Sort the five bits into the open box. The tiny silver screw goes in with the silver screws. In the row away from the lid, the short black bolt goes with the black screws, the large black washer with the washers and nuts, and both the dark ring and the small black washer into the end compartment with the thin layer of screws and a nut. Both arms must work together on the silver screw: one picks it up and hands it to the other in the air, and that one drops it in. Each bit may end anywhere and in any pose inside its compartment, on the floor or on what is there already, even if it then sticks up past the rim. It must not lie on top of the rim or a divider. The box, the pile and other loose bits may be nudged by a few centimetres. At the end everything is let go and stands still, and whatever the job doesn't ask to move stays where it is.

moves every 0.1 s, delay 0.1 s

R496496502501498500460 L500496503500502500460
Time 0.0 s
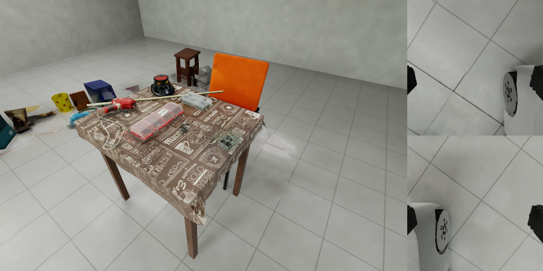C541 R605740259499595531600500502083e610632157 L396738257500595532600500498082e388631156 E500540

R493492506502497500460 L500493504499505500460
R485483510503493500460 L501485510498510500460
R477476513505490500460 L502478516498514501466
R467466518507486500469 L502468524498520501479
R460459521509482501484 L502461528497525501491
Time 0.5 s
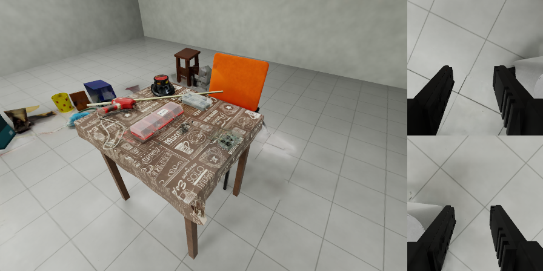C541 R595730264493592538598500518015e614631156 L397729263507596528597500475022e378631163 E500540

R457456523509481502495 L501457532497527502500
R457456523509481503500 L502458532497527502500
R457456523509481503500 L502458533497526502500
R458456523509481504500 L502457533497526503500
R457456523508482505500 L503457533498526503500
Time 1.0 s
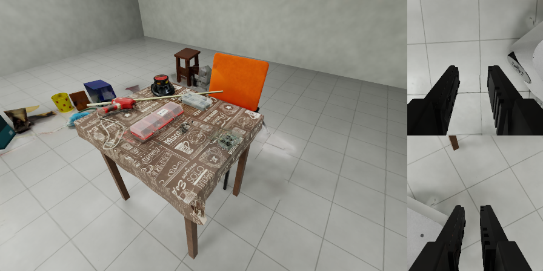C541 R573710273474585545587501549011e623631160 L399709277515598516576499435020e361632183 E500540

R457456524508482505500 L503457533498526503500
R457455524508481505500 L503457533499526503500
R457455524507481505500 L503456534499526503500
R457455524507481506500 L503456534499526504500
R457455524507481507500 L503456534500526504500
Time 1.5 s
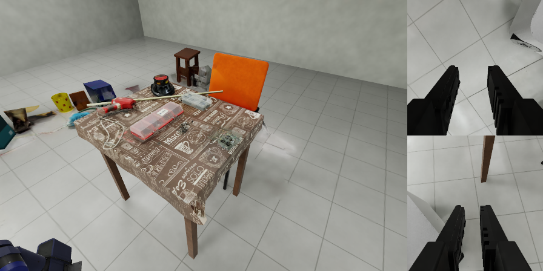C541 R549687284450575542565501576011e632634179 L401687293514599505535499406020e354628212 E500540

R457455524506482508500 L504456534500526503500
R457455524505482508500 L504456533500526503500
R456455523504481508500 L504456533501527504500
R456454524504481508500 L505456533501526504500
R456453524504482508500 L505456533501526503500
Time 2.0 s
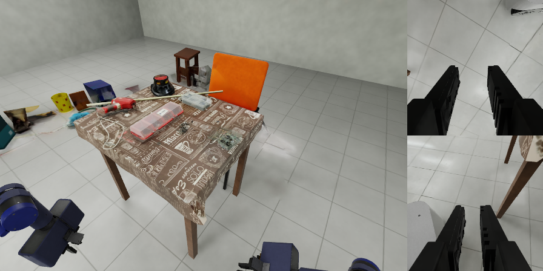C541 R524661296425561524531501595011e630637210 L402663311507600498481499402020e354618241 E500540

R456453523503482509500 L505456533502526503500
R461459520502484508500 L504461529502523503500
R466464518501486507500 L504466525502520503500
R473472514501489505500 L503473520502515502500
R479477511501491504500 L503479516501512501500
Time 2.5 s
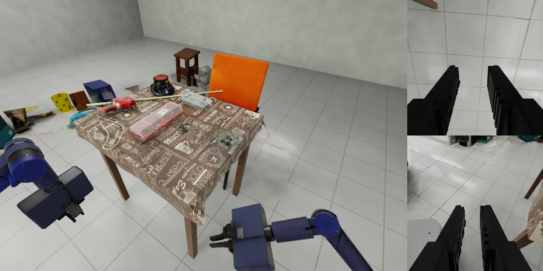C541 R504642306413549503503500600011e618635235 L404645325501600499444500417020e357607259 E500540

R487486507500494502500 L502487510501508501500
R492490505500497501500 L502491506501504500500
R496495503 L501496502
R499498501
hold
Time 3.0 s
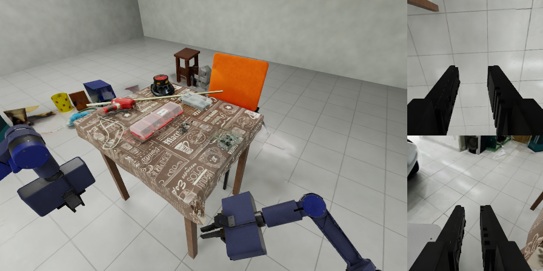C541 R501638307412547498498501600011e614633242 L404641327500600500438500422020e359604263 E500540

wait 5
B505498498
B509496498
B514494497
B517493497
B517492497
B517492497
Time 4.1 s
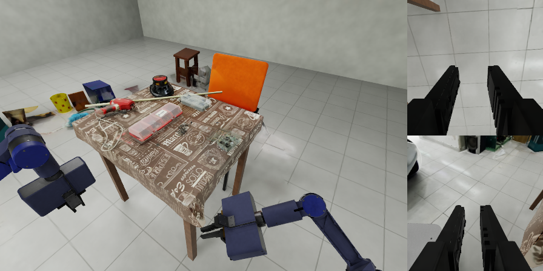C540 R501640311412547498498501600011e613635245 L405643332500600500437500423020e359606268 E500540

B517491497
B517491497
B517491497
B517492497
B517492497
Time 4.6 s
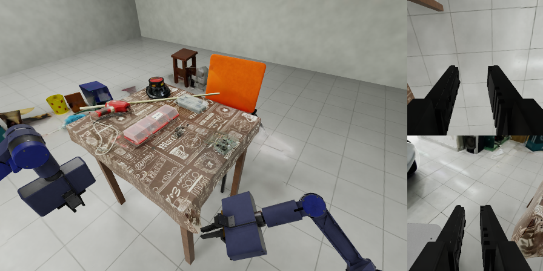C540 R503638309412547497497501600011e616633245 L406641329500600500438500422020e361604265 E500540

B517492497
B517492497
B518491497
B518491497
B518491497
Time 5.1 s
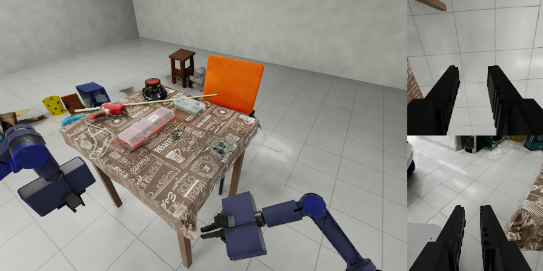C540 R498638310412547498498501600011e610632244 L402641331500600500437500422020e355603266 E500540

B517491497
B517492497
B517492497
B517492497
B517492497
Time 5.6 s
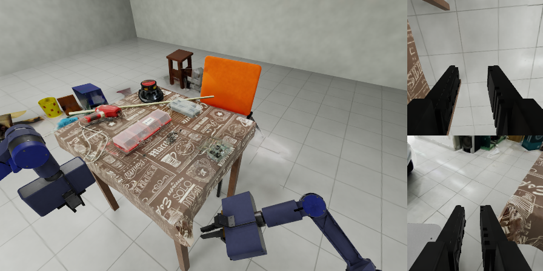C539 R500639314412547497496501600011e614634250 L404642333500600500438500421020e359605268 E500540

B517491497
B517491496
B517491496
B517492497
B517492497
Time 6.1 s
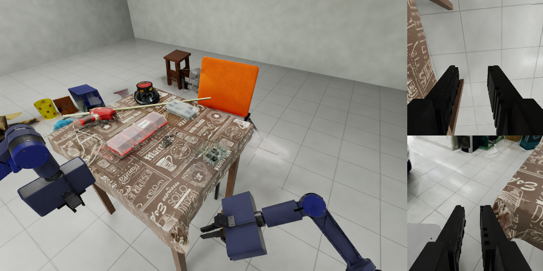C541 R501640309412547497497501600011e614634243 L405643329500600500437500422020e359606264 E500540

B517492497
B517492497
B518491497
B518491497
B518491497
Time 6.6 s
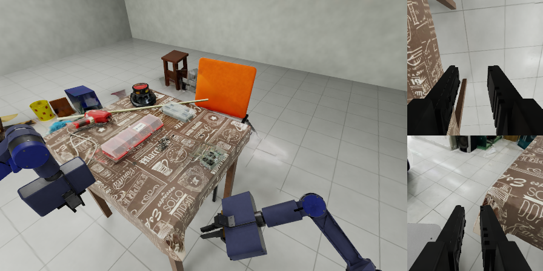C540 R502639312412547497497501600011e615634247 L406642332500600500438500422020e360605267 E500540

B517492497
B517492497
B517492496
B517492497
B517491497
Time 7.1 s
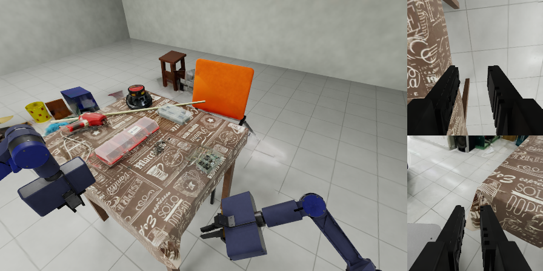C541 R500638307412547498498501600011e612633241 L404641328500600500437500422020e358604263 E500540

B517491497
B517491497
B517492497
B517492497
B517492497
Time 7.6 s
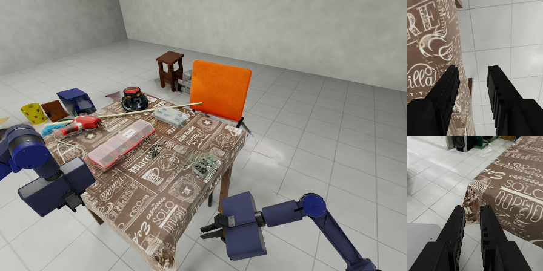C541 R500633309412547498498501600011e613628243 L404636329500600500437500422020e358599265 E500540

B517492496
B517491496
B517491497
B518491497
B518492497
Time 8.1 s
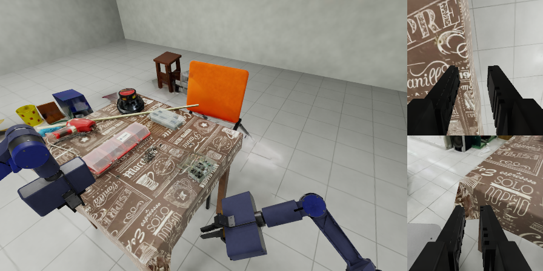C540 R504637310412547498497501600011e617632245 L408640330500600500437500422020e362603266 E500540

B518492497
B517492497
B517492497
B517491497
B517491497
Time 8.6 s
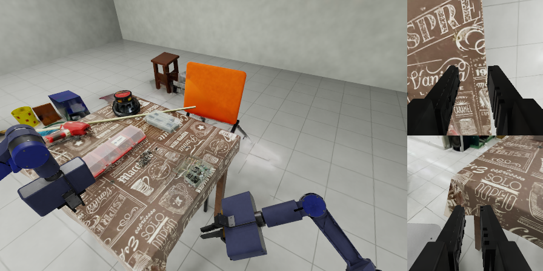C541 R498640310412547497497501600011e611635245 L402643329500600500437500422020e357606265 E500540

B517491497
B517492496
B517492496
B517492497
B517492497
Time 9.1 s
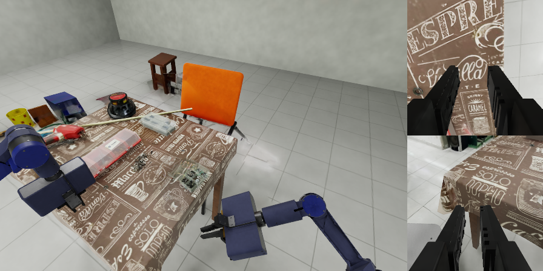C540 R503635311412547498498501600011e616630245 L407638331500600500437500422020e361601267 E500540

B517492497
B517491497
B517491497
B518491497
B518492497
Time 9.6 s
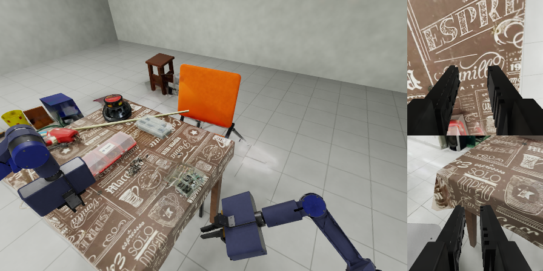C541 R499639310412547497497501600011e612633245 L403642330500600500437500422020e357605265 E500540

B518492497
B517492497
B517492497
B517491497
B517491497
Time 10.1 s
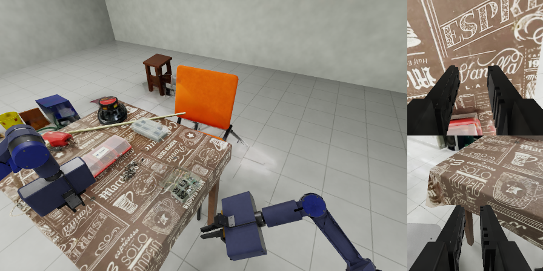C540 R500640310412547498498501600011e612634244 L404643330500600500437500422020e358605266 E500540

B517491496
B517492496
B517492497
B517492497
B517492497
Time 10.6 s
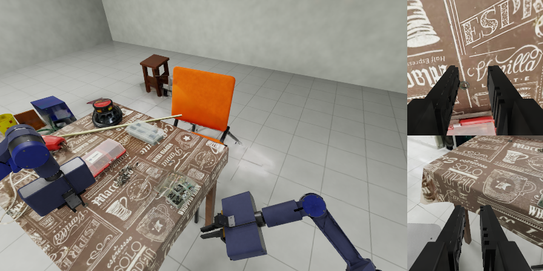C540 R502638314412547498498501600011e614633248 L406641334500600500437500422020e360604270 E500540

B518491497
B518491497
B518491497
B517492497
B517492497
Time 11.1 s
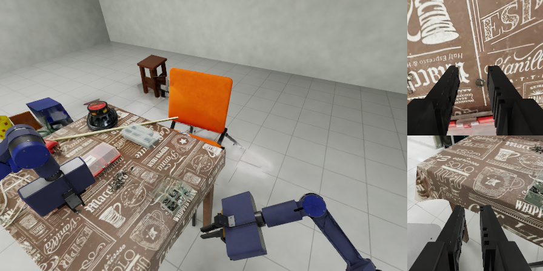C541 R498639311412547498498501600011e611633245 L402642331500600500437500422020e356605267 E500540

B517492497
B517492497
B517492497
B517492497
B517491497
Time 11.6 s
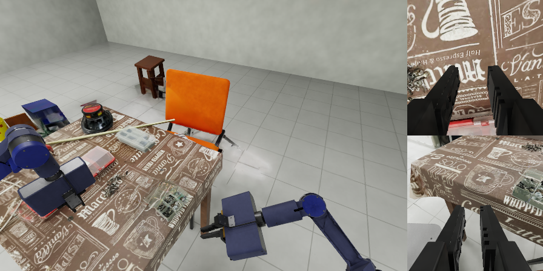C541 R501643306412547497497501600011e614638241 L404646325500600500438500422020e359609260 E500540

B517491497
B518491496
B518492496
B518492497
B517492497
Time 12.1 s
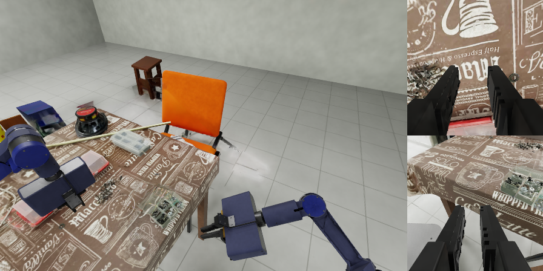C540 R500638312412547497497501600011e614632247 L404641331500600500438500422020e359604267 E500540

B517492497
B517491497
B517491497
B517491497
B517492497
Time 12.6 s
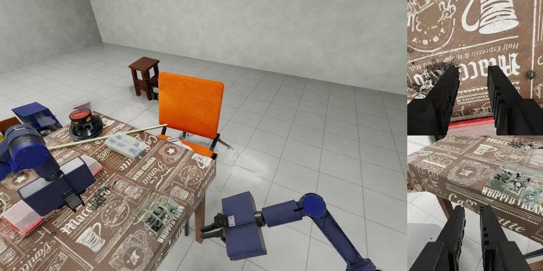C541 R500641307412547497496501600011e613635242 L403644326500600500438500421020e358606261 E500540

B517492497
B517492496
B518492497
B518492497
B518492497
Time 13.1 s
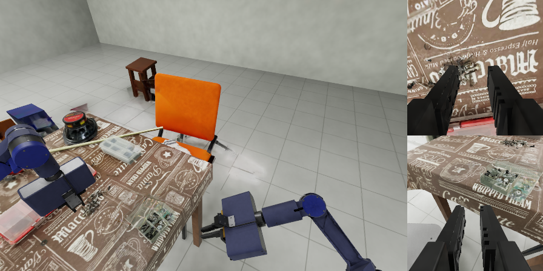C540 R498637307412547498498501600011e610632240 L402640328500600500436500423020e356603264 E500540

B517491497
B517491497
B517491497
B517492497
B517492497
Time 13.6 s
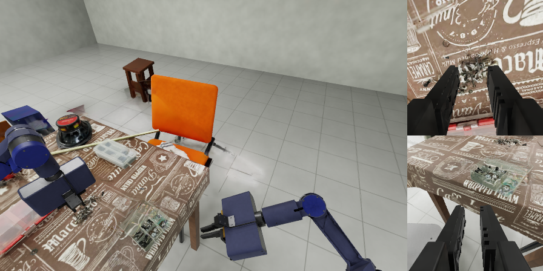C541 R499641304412547498498501600011e612635238 L403644324500600500437500422020e357607260 E500540

B517492497
B517492497
B513494497
B509496498
B504497499
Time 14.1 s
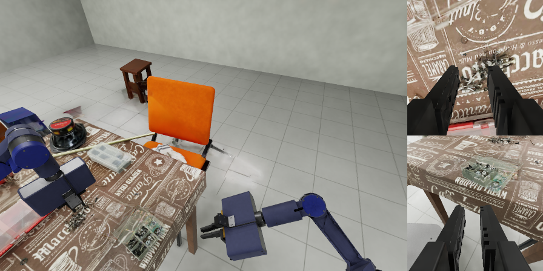C541 R497639308412547498498501600011e609634242 L401642329500600500437500422020e354605264 E500540

hold
hold
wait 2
L502505500
L504511500
L508524500
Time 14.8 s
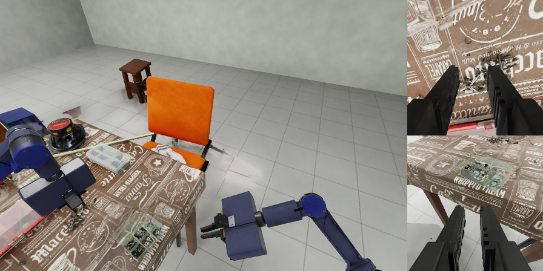C541 R496639308412547497497501600011e609634242 L401644328501600500437500422020e355606263 E500540

L511535500500501501500
L508536499
L504531499
L501521499
L500512499
